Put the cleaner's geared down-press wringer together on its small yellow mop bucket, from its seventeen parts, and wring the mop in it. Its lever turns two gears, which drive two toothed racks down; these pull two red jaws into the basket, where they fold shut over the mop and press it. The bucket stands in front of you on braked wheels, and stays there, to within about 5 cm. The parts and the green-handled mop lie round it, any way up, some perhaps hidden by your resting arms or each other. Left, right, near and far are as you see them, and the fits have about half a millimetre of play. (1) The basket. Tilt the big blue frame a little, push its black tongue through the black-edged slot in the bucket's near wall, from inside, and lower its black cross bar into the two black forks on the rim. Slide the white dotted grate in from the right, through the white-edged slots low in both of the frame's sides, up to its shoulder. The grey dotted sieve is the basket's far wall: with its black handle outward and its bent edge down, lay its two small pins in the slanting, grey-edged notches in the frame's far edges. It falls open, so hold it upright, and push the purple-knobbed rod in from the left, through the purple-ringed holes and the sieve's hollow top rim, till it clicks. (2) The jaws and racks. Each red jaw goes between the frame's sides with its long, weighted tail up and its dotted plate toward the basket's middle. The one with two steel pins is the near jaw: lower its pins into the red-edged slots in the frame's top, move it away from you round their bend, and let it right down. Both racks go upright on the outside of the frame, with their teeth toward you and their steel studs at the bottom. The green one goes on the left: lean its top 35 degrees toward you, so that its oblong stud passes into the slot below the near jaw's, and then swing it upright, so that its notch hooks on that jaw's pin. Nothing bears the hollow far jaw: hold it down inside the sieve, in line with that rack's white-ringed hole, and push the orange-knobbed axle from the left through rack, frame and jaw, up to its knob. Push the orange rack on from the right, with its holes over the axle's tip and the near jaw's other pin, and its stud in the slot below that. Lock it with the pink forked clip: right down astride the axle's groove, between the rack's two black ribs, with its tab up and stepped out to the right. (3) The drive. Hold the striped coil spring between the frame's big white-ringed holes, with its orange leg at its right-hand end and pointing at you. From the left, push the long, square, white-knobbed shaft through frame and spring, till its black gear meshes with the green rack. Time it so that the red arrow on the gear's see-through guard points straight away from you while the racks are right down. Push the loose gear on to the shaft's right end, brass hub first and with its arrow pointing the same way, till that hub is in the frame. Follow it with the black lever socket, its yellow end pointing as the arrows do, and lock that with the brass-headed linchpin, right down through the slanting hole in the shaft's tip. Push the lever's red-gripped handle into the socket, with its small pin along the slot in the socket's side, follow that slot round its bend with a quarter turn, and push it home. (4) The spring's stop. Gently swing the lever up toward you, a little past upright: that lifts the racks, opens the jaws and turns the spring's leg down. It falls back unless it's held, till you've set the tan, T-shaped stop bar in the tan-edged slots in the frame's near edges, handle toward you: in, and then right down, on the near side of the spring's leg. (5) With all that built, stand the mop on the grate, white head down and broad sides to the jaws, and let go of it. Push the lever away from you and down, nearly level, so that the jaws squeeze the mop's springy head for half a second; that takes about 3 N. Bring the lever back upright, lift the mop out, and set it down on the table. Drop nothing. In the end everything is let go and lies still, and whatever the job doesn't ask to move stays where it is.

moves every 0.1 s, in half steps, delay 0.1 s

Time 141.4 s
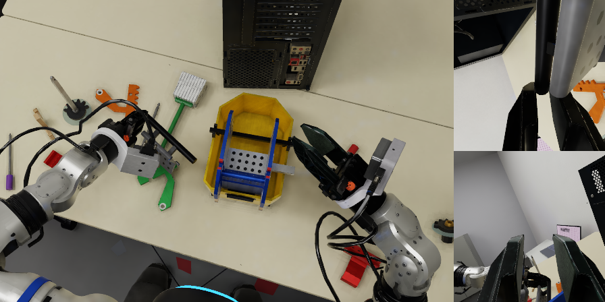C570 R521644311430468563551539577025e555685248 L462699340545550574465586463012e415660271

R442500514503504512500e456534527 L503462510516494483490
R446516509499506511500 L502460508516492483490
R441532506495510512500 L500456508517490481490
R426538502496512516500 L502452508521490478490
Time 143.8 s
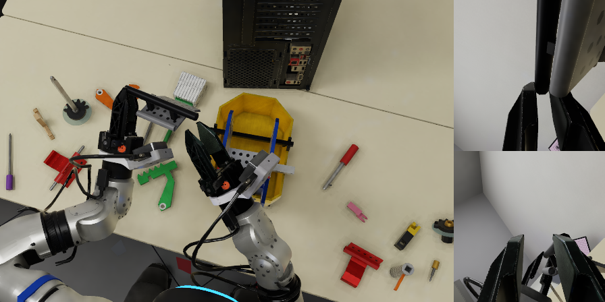C570 R487657317452456576550557565025e524705250 L460667337515456589540585535012e417676273

L493470491519494486490
L491468490520492488490
L491470490520492490490
L494472493515496494490
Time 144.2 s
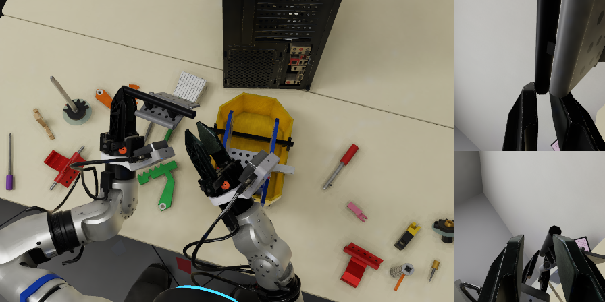C570 R487657317452456576550557565025e524705250 L459665336508449586544579543012e419678274

L497478497510498497490
L499480496508500500490
L499482496508500500490
L499482496508500500490
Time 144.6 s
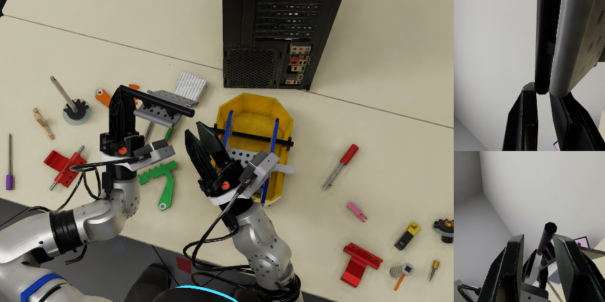C570 R487657317452456576550557565025e524705250 L459664336506447585545577545012e419679275

L499482496506500500490
L501486498
L501492498
L501496498
